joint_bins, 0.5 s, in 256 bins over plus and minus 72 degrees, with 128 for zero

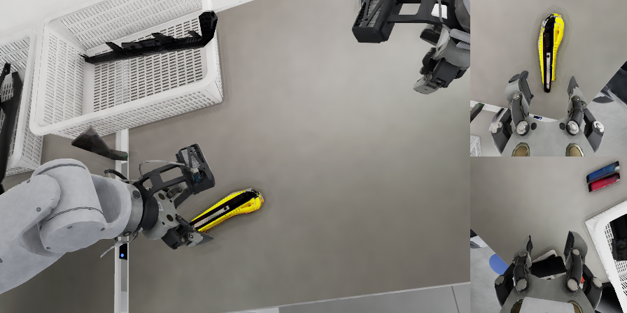R joints -16 -44 14 -75 -24 -43 56, 505 -214 131, 12 39 -91, 95 -31 0, 66. L joints 67 -44 -40 -114 50 -6 -66, 301 147 42, 16 -26 -95, -83 -55 1, 71. Camera 161 -207 727, 32 38 -87, 12 -93 -36

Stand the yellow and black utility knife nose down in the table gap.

128 128 128 128 128 128 128 140 122 122 132 134 128 125 122 148
